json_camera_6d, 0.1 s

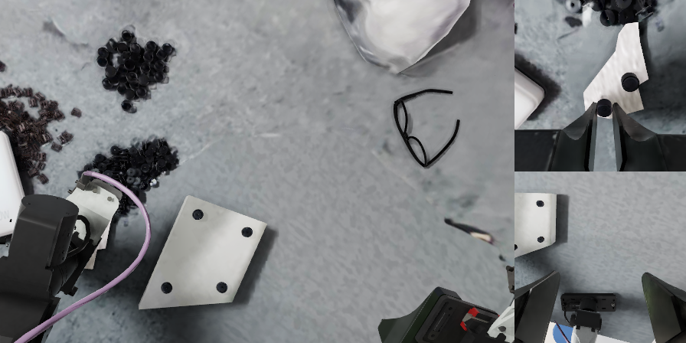R 182 181 482, -10 -34 94, 92 34 22, 87. L -280 118 655, -7 -22 97, 85 50 18, 16. Camera 749, 28 -13 -95
{"right": {"position": [0.182, 0.181, 0.482], "rotation": [0.391, -0.878, -0.277, 0.915, 0.338, 0.219], "gripper": 0.087}, "left": {"position": [-0.280, 0.118, 0.655], "rotation": [0.530, -0.834, -0.153, 0.845, 0.505, 0.175], "gripper": 0.016}}

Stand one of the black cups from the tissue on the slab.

{"right": {"position": [0.182, 0.181, 0.482], "rotation": [0.391, -0.878, -0.277, 0.915, 0.338, 0.219], "gripper": 0.087}, "left": {"position": [-0.275, 0.118, 0.632], "rotation": [0.521, -0.840, -0.151, 0.850, 0.496, 0.177], "gripper": 0.010}}
